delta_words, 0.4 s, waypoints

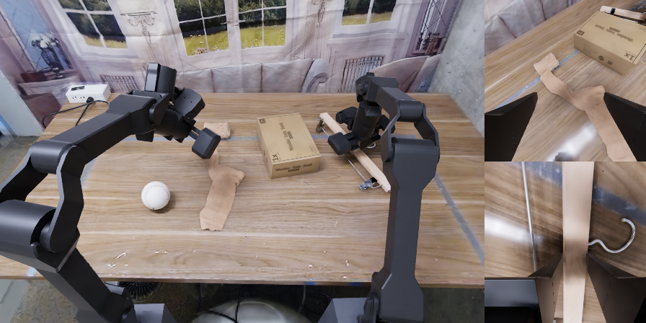R 340 636 639, 10 98 14, 92 -15 36, 25. L -119 489 557, 35 73 59, 78 13 -62, 86. Camera 658, -1 73 68, 100 2 0

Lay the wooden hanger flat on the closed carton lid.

R left 5 up 68 away 1 tipaway 9 ccw 7 close 25 L right 0
